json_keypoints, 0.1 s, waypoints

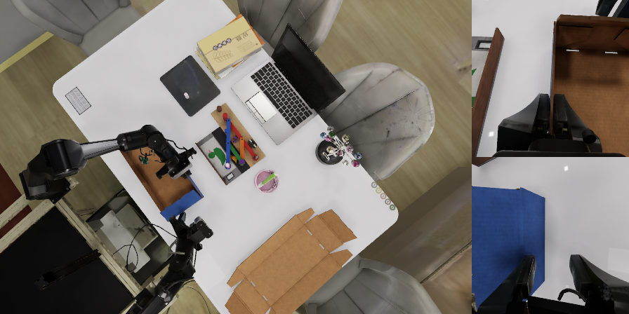R 307 -142 47, 25 44 -86, -5 -88 -47, 41. L 409 -2 31, -4 -64 -77, -100 8 -1, 2. Camera 533 -142 1063, 6 7 -100, 77 -64 0
{"right": {"points": [277.2, -194.8, 150.0, 308.8, -115.0, 60.8, 305.8, -169.1, 32.3]}, "left": {"points": [414.3, 74.6, 123.1, 398.2, -1.0, 30.6, 420.6, -2.8, 30.9]}}

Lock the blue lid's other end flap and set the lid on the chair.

{"right": {"points": [277.1, -170.9, 150.2, 306.2, -86.8, 65.2, 304.3, -132.6, 36.5]}, "left": {"points": [407.3, 67.3, 96.1, 389.2, -4.9, 1.5, 409.2, -6.0, 0.6]}}
